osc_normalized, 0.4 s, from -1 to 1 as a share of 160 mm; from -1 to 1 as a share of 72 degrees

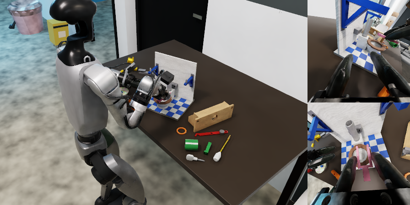R 310 -67 96, 63 36 -69, 37 -92 -14, 34. L 311 80 61, 62 -75 -23, -67 -66 33, 40. Camera -293 -829 783, 47 65 -60, 81 -58 0

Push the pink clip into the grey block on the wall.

[0.126, 0.150, -0.047, -0.057, -0.016, 0.023, 1.00, 0.000, 0.000, 0.000, 0.000, 0.000, 0.000, -0.13]
